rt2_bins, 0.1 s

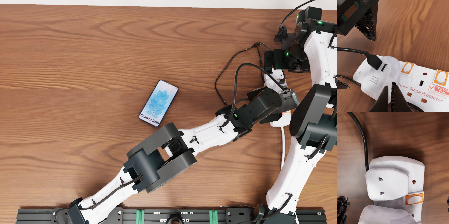R 469 -344 65, 10 0 -100, 1 -100 0, 89. L 363 -308 97, 56 -70 -45, -83 -43 -36, 0. Camera 29 37 898, 33 -2 -94, 1 -100 2

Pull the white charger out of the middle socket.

0 128 128 128 128 128 128 1 128 128 128 128 128 129 255
